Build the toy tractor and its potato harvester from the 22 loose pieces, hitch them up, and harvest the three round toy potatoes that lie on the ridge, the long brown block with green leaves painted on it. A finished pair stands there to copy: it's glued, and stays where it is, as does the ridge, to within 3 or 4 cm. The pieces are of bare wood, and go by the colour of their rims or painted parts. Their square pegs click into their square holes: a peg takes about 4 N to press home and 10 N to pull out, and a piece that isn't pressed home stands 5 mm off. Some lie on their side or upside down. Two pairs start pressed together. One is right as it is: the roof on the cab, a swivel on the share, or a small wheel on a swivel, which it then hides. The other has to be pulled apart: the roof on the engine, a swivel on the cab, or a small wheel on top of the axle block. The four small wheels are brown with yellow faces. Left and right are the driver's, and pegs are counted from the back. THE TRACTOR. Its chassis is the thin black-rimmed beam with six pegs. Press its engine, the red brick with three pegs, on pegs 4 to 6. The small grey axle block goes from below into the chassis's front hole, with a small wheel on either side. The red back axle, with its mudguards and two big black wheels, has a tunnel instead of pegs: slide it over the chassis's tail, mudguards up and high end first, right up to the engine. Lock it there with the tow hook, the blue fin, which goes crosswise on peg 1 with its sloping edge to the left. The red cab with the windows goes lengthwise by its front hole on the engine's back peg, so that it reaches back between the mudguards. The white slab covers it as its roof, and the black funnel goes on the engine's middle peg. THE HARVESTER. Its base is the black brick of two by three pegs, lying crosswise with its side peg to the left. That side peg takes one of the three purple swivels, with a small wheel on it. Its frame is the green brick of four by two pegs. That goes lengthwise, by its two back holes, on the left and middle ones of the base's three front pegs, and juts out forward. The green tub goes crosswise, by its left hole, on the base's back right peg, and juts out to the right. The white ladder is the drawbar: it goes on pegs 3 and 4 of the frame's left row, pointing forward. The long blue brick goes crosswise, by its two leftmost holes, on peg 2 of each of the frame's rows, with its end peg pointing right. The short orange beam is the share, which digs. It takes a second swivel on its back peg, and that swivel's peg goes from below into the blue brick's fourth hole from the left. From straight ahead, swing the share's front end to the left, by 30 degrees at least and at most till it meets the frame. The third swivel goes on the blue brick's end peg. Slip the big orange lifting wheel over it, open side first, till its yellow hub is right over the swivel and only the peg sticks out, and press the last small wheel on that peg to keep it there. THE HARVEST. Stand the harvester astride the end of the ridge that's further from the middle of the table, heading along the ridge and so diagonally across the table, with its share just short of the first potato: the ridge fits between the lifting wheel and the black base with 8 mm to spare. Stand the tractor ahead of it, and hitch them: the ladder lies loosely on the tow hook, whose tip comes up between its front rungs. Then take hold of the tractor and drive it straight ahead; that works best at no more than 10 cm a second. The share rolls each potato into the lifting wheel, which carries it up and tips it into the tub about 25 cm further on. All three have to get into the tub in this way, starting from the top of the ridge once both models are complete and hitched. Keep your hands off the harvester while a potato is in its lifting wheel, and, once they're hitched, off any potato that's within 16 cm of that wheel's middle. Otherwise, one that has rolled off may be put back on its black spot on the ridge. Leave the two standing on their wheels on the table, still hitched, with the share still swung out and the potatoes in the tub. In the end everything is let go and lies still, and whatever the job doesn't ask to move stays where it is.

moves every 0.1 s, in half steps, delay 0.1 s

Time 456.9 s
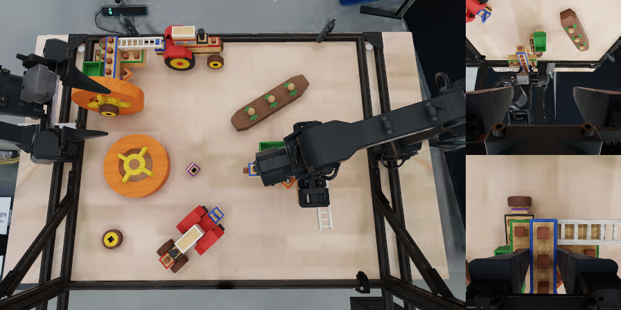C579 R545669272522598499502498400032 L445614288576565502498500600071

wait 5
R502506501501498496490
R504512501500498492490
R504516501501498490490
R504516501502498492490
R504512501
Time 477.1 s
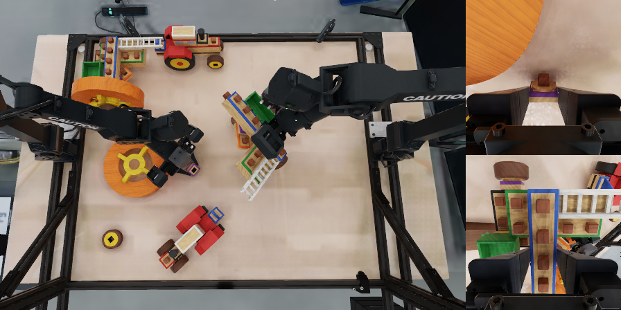C579 R514658290448584489445456429031 L469698276550578462561500579031

L510408509509500496490
L512412516514500494490
L509448511512500495490
L503484503
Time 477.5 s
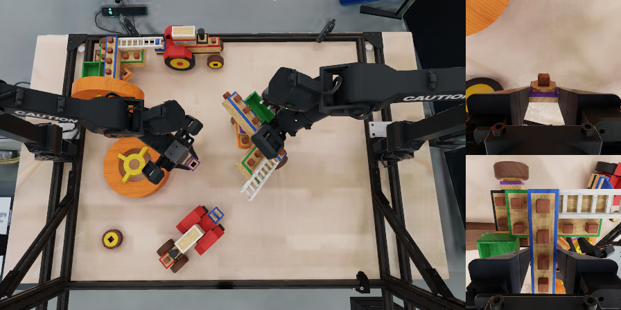C579 R514658290448584489445456429031 L471683278552579467561494579031

hold
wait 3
L503498505502500499490
L508496515510500495490
L517490526521502492490
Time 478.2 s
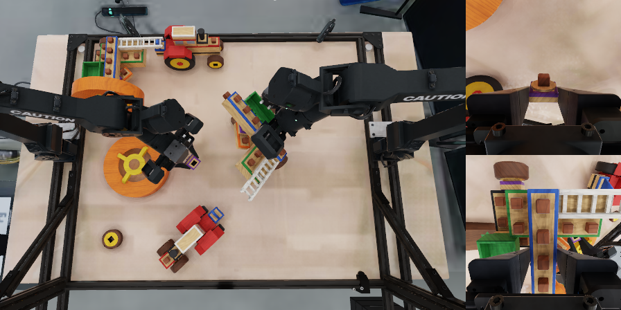C579 R514658290448584489445456429031 L472682278552579468561491579031

L527484541535502487490
L534476554546500484490
L533470564553498484490
L535458573557496483490
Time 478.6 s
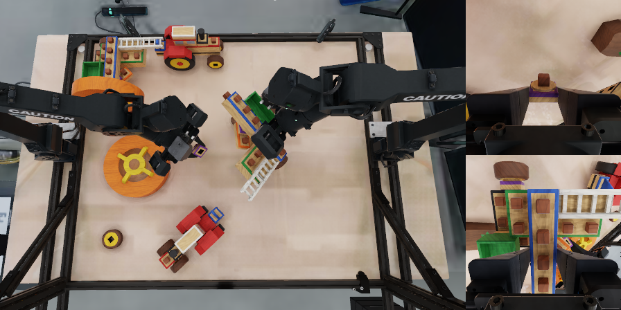C579 R514658290448584489445456429031 L477679287559580488560467573031

L533448579563496485490
L530436582566494488490
L522430581567490493490
L513426575564488494490
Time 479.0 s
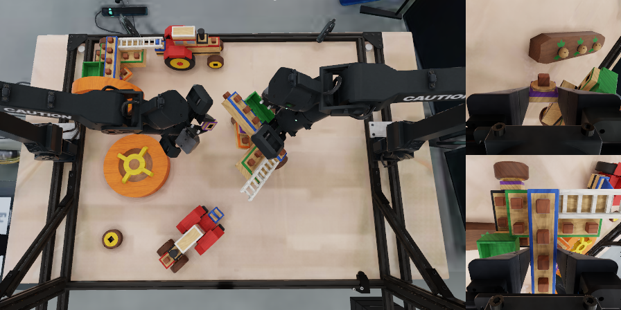C579 R514658290448584489445456429031 L484668303566572523554434551031

L506424573561486497490
L499424566556484500490
L494428557549484504490
L491436545541484504490
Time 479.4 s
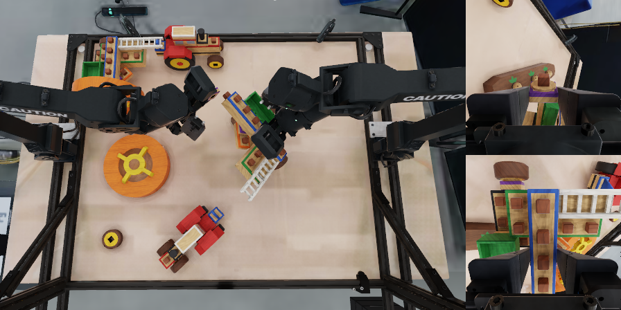C579 R514658290448584489445456429031 L486654317564555554551417524031

L490446535532486503490
L489462524524488503490
L494474515514492502490
L496488505506498502490
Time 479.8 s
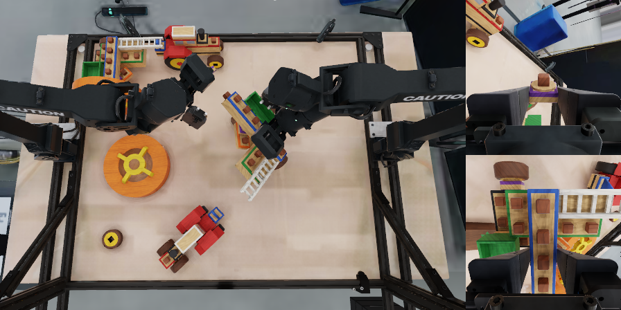C579 R514658290448584489445456429031 L484644323557543570551415510031

hold
hold
hold
hold
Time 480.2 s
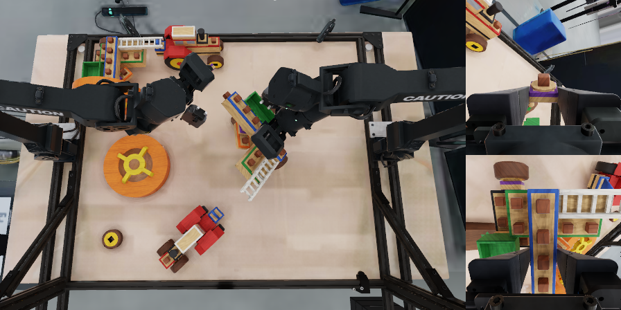C579 R514658290448584489445456429031 L484644324557542571551415509031

L509504492
L515508486
L517508484
L515504484
L510504488
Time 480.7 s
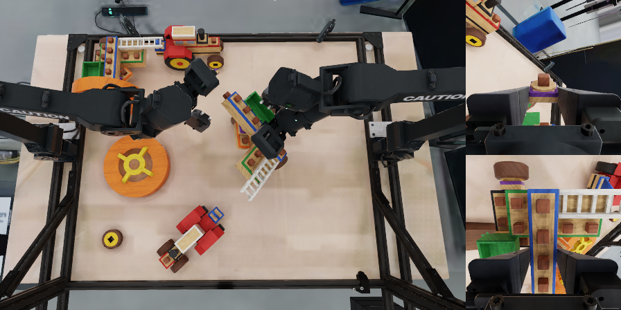C579 R514658290448584489445456429031 L486645321557542571552415509031

L509504490
L511506491
L511504491
L509504490
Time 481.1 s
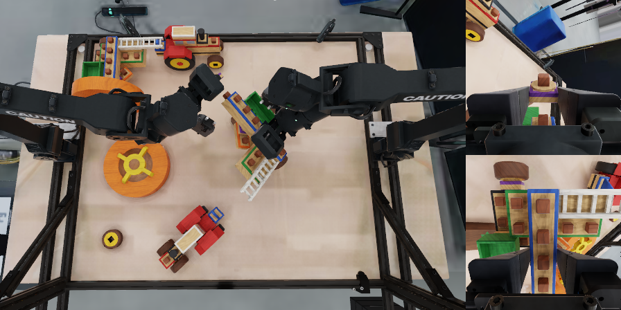C579 R514658290448584489445456429031 L489645319557542571552415509031

L509504492
L508504494
L506504493
L504502495
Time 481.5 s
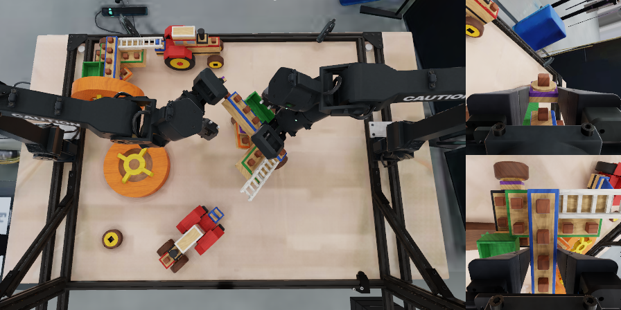C579 R514658290448584489445456429031 L490646317557542571552415509031

L506502495499500502490
L506502495
L506504493
L506504495
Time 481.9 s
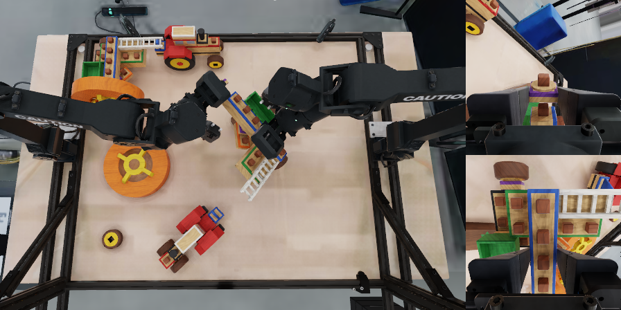C579 R514658290448584489445456429031 L491647316557543571552415509031

L506504493
L506502495
L506500495
L506502495
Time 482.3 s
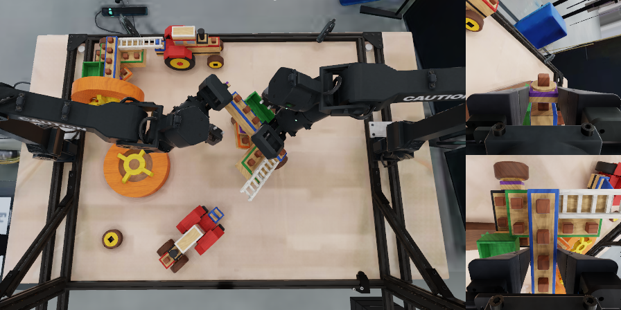C579 R514658290448584489445456429031 L492647315557543570552415509031

L506504495
L504504495
L504502493
L504500495
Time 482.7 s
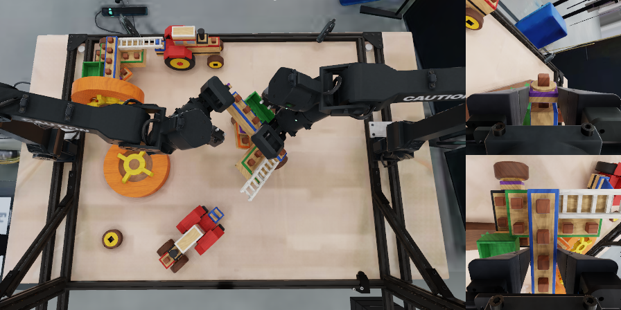C579 R514658290448584489445456429031 L493648314557542571552415509031

hold
hold
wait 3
R500498500 L503502497498500499490
R498494501 L506504493
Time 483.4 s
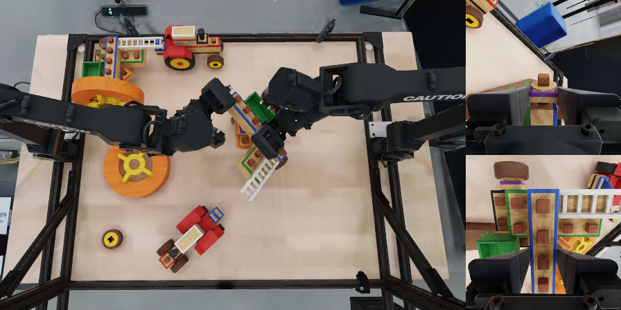C579 R514658290448584489445456429031 L494648313557542571552415509031

R498496501501500502490 L506502493
R497494503 L506506493
R497496503 L507504492
R495494503501502502490 L507504492499502502490
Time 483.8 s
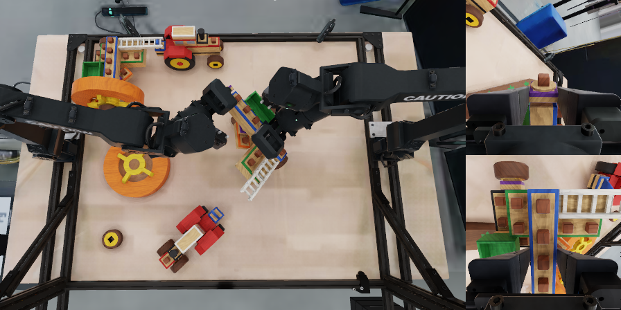C579 R514658290448584489445456429032 L494648313556542571552415510031

R495492503 L504504493
R496496501 L504504495
R495494503 L503504497
R497494503 L501504496
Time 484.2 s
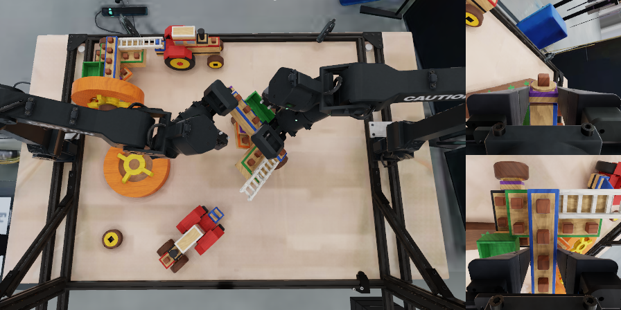C579 R514658290448584489444456429032 L494648313556542571552415509031

R497494503 L503504497
R498494501 L503504497
R498494501 L501502496
R496494501 L502504494
R496496501 L503504497
R498498499 L500502500
R500498500499498502490 L498500501
R501500498 L497500503500500500490
R502502499498498499490 L496500505
R501502498 L496498505501498498490
hold
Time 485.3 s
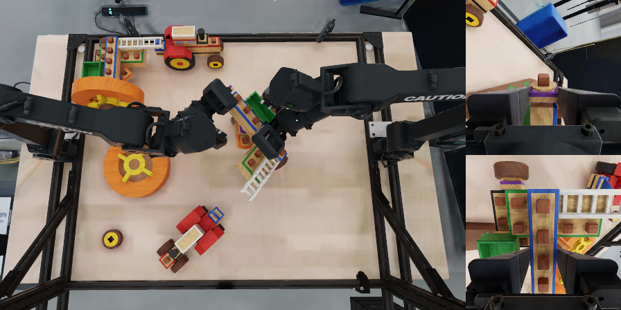C579 R514658290447584488445456429032 L494648313556543571552415510031

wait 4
L499500502
L497498503
L497498503
hold
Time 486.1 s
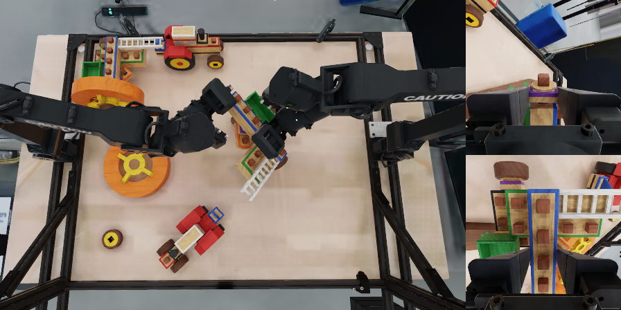C579 R514658290447584488445456429032 L494648313556542571552415510030

hold
hold
R500500500 L503502497499504502490
R500498500 L506504493498506501490
R499496502 L506504493496506501490
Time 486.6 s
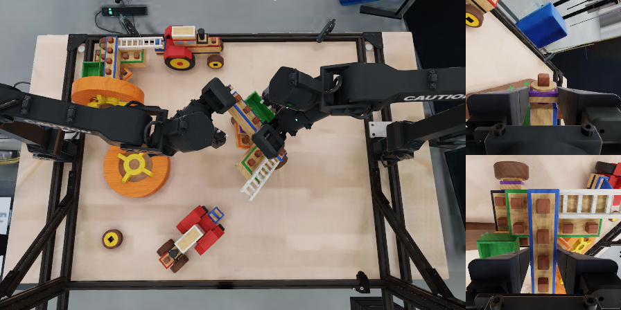C579 R514658290447584488445456429032 L494648313557543570552415510030

R499496504 L505504491496506499490
R497498503502502501490 L507502490496508499490
R497498503 L507506490496508501490
R497496503 L504504493496506499490
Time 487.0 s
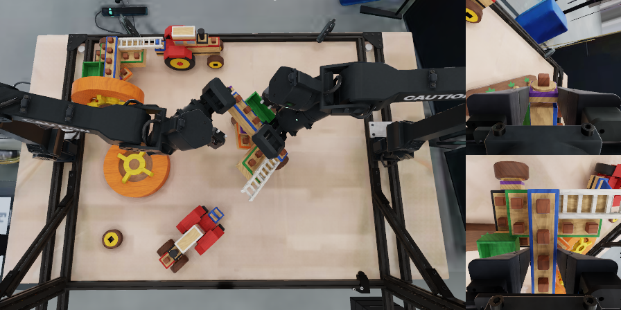C579 R514658290448585488444456429032 L494648313559544568552415510030

R494494505501502504490 L503502497497498495490
R492492506 L504502495496492493490
R494492505 L502502494499488496490
R496494505 L502502494504486499490
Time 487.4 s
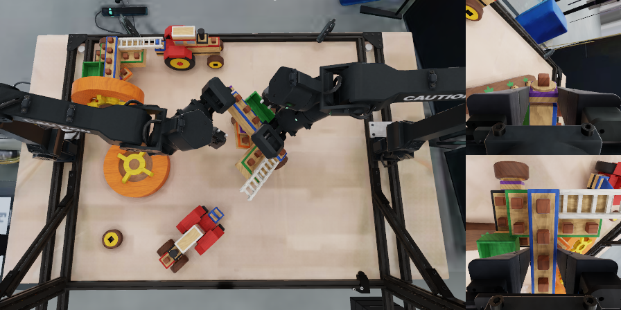C579 R514658290448584488444456430032 L494648313558543569549414512030

R497496503 L504502493508492507490
R497496503 L503504497512498510490
R497494503 L504502495507506510490
R497494503 L504502495505512512490
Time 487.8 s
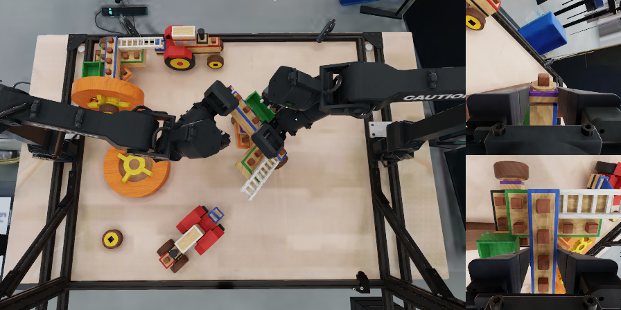C579 R514658290448584489444456429032 L494648313552541575552415510030

R495494503 L504502493498516506490
R496496501 L504504493493518502490
R498496501 L504504493489512495490
R497496503 L504504493486508492490
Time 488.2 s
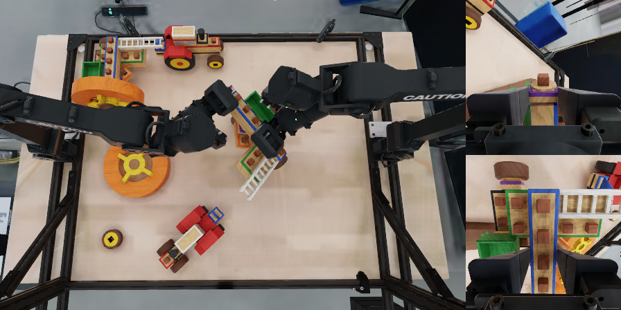C579 R514658290448584488444456430031 L494648313557543570555417506031

R497496503 L502504494495498494490
R497494503 L502502494502490499490
R498496501 L502502492504492501490
R498496501 L502502494
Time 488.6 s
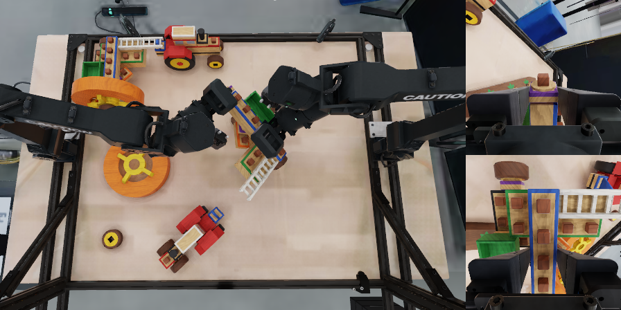C579 R514658290447584488445455430031 L494648313556542571552415510031

R497496503 L504504495
R499498504 L503504497
R499496504 L504504495
R498496501 L504504495
R498496501 L504504495
R498496501 L504504495
R497496503 L504504495
R499498502 L501502498
R500500500 L500500500
R502502499501498498490 L498498501500500500490
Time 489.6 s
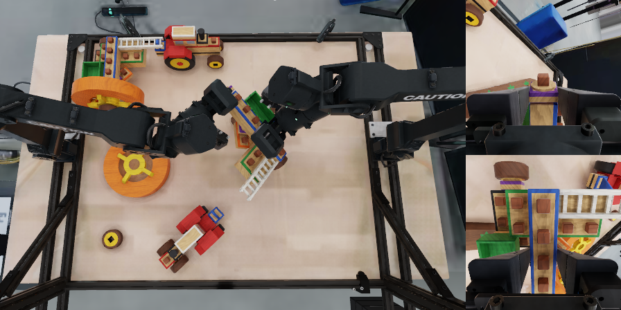C579 R514658290447584488445455430031 L494648313556543571552415510031

R503502497 L497498503
R503502497 L496500505502498501490
hold
hold
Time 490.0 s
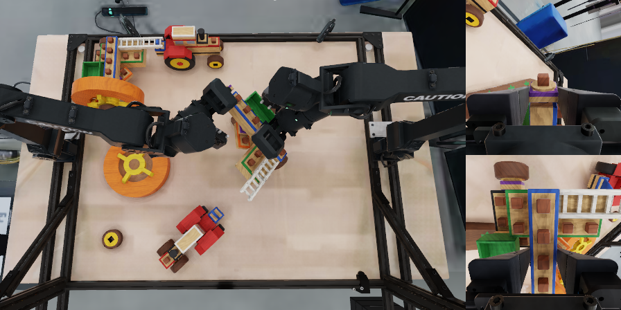C579 R514658290448584488445456429031 L494648313556543571552415510031

hold
hold
L499500502
L497500503
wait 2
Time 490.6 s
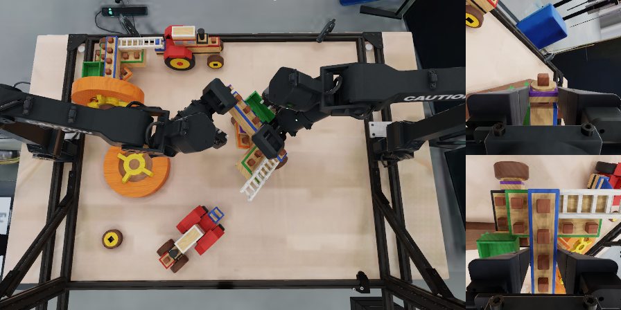C579 R514658290447584489445456429031 L494648313556542571552415510031

hold
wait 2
L503500497498504499490
R500500500 L504502495496506499490
R499500502 L507504492496506499490
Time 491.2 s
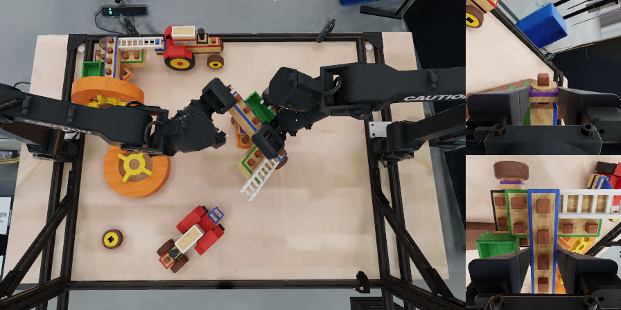C579 R514658290447584489445456429031 L494648313557543570552415510031

R498498501 L507504492496506499490
R497496503 L505504491496508499490
R497496503501502502490 L505506491496508499490
R497494503 L507504490496508499490
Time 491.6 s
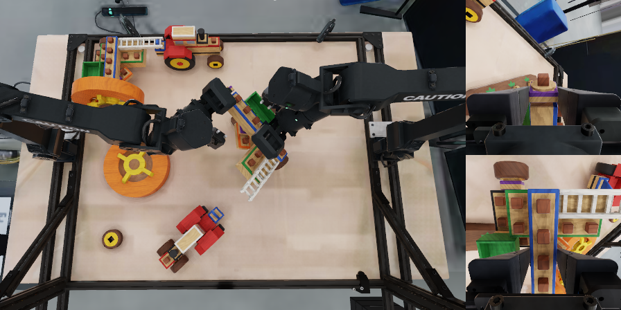C579 R514658290448585488445456429031 L494648313559544568552415510031

R494494505 L505502491497500497490
R491490508503502505490 L504502493495494494490
R491490508503502505490 L504502493495494494490
R494494507 L504502493501492498490
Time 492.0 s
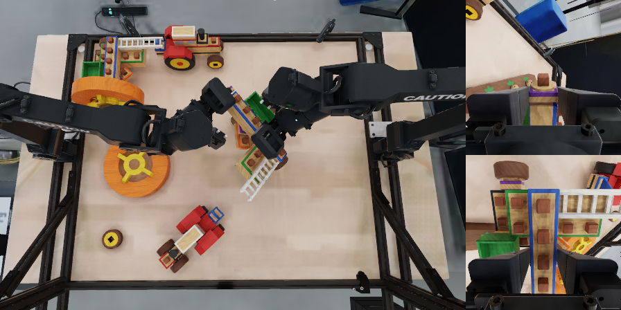C579 R514658290448584489444456429031 L494648313559543568550414512031

R496494505 L504502493504488501490
R496494505 L504502493509492505490
R494494505 L504502495510498509490
R494494505 L504502493507508510490
